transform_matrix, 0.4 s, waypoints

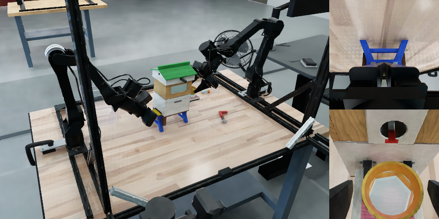R 33 -100 145, -6 76 -65, 99 10 3, 61. L 12 116 64, 8 -77 -64, 99 10 0, 0. Camera -937 524 731, 76 -38 -52, -44 -90 0
right matrix: -0.084 0.995 -0.055 0.033 0.648 0.097 0.756 -0.100 0.757 0.027 -0.653 0.145; gripper: 0.061
left matrix: -0.063 0.995 0.082 0.012 0.634 0.103 -0.766 0.116 -0.771 0.003 -0.637 0.064; gripper: 0.000

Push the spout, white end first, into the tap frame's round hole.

right matrix: 0.149 0.988 -0.036 0.053 0.646 -0.069 0.761 -0.144 0.749 -0.137 -0.648 0.168; gripper: 0.062
left matrix: -0.063 0.995 0.083 0.012 0.635 0.104 -0.766 0.116 -0.770 0.004 -0.638 0.064
